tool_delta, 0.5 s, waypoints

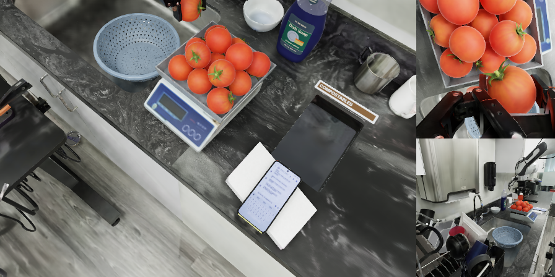R -11 441 485, 7 99 -10, -81 0 -58, 54. Camera 672, 5 91 41, 100 -6 0

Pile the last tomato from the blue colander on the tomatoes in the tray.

R566478510502496503460
